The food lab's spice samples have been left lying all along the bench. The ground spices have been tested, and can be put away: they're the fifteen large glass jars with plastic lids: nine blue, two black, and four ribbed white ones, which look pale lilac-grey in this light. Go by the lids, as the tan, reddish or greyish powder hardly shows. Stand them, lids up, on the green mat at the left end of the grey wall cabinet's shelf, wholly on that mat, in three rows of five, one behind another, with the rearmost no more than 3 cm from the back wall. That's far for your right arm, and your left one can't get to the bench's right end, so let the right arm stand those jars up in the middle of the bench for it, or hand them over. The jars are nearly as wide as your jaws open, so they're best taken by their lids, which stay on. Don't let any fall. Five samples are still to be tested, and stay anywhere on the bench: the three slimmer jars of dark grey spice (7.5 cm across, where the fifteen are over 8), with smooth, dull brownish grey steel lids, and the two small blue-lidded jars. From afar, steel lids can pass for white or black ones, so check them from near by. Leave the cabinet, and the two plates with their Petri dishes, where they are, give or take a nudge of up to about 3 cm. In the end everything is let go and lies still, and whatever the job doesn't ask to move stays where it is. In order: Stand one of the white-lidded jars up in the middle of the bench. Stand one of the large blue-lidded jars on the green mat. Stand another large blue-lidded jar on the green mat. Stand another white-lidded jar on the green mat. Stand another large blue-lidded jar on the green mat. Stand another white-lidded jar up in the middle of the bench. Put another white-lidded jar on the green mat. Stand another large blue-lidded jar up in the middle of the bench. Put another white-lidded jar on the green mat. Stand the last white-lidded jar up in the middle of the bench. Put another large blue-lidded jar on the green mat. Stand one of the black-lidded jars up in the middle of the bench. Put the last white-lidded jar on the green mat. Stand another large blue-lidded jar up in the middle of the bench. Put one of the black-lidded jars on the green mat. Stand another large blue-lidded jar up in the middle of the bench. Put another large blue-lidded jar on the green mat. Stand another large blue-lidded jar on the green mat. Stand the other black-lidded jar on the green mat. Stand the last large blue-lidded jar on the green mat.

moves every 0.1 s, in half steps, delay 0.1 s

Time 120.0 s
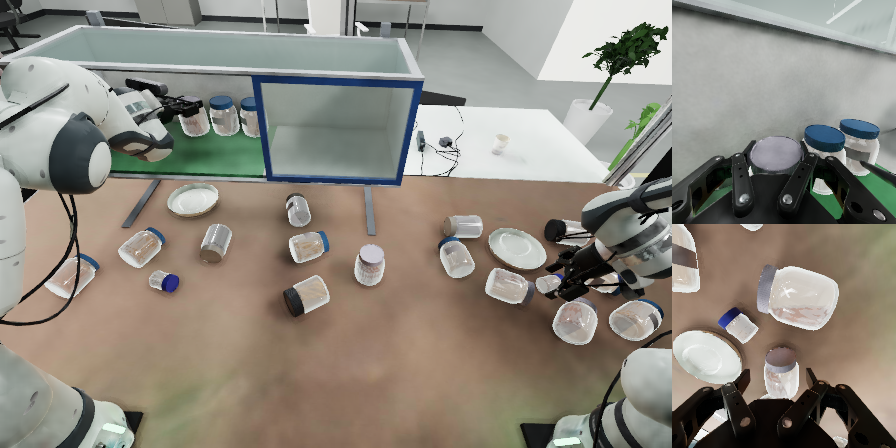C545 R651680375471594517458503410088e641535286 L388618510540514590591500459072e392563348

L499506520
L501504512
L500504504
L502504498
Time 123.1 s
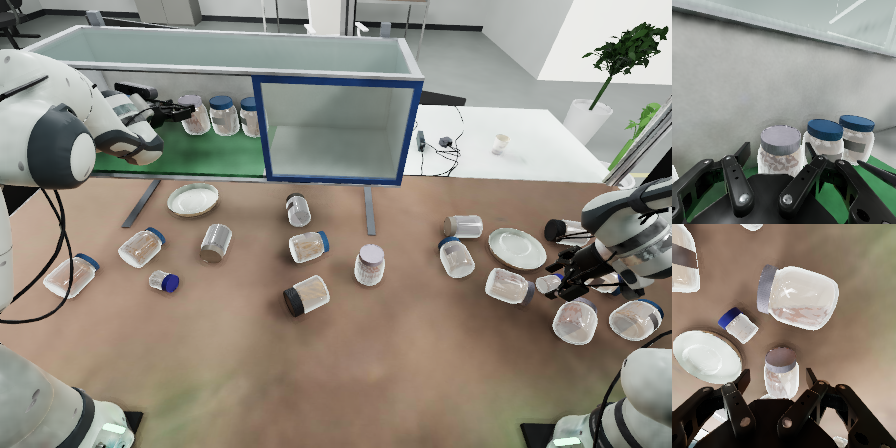C545 R651680375471594517458503410088e641535286 L381618501539515591592498461087e389557342

L473496417494504506500
L478498435494504506500
L472500431490504507500
L468504426484502509500
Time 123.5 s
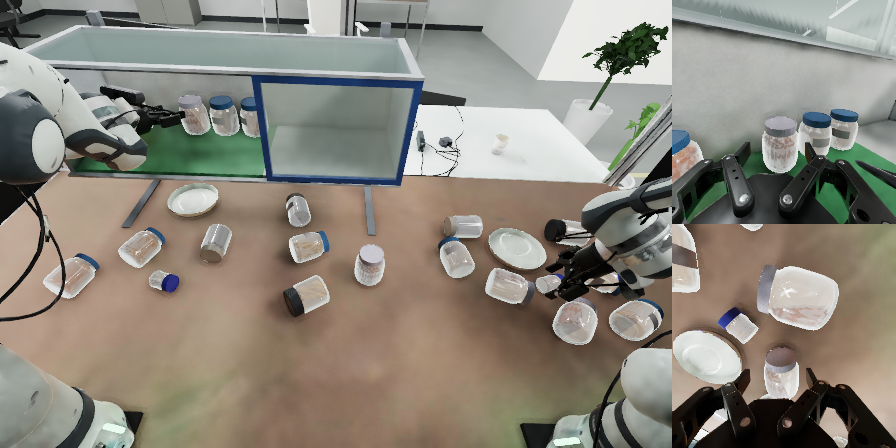C545 R651680375471594517458503410088e641535286 L377619490540520589591498459087e386550334

L462508420480500509500
L459510414476500507500
L459510412476500507500
L457512412474498507500
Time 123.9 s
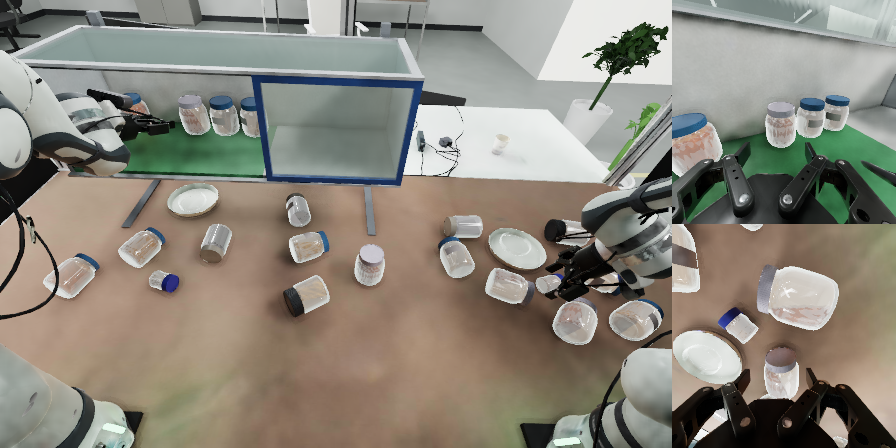C545 R651680375471594517458503410088e641535286 L372622478539533586591498459087e383545327

L468504436482498505500
L469506438482498505500
L466514434480498507500
L460520426474498509500
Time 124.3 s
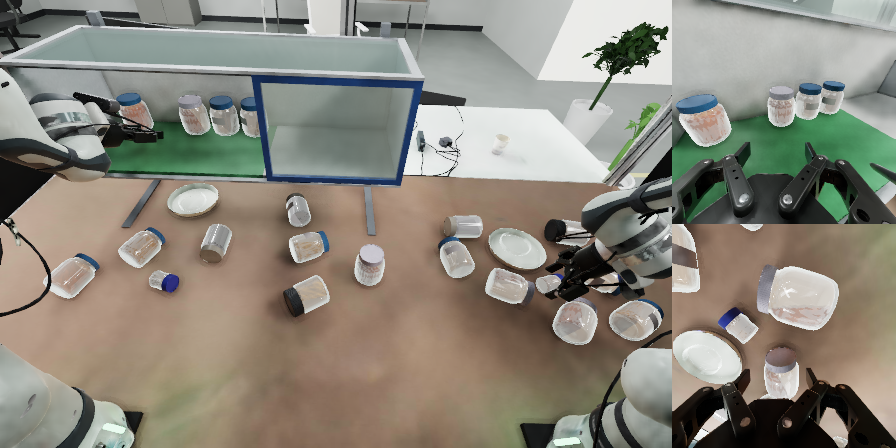C545 R651680375471594517458503410088e641535286 L367626467537544581591497459087e379542319

L469510444482498507500
L469508444482496507500
L465514440480496509500
L460520430476496509500
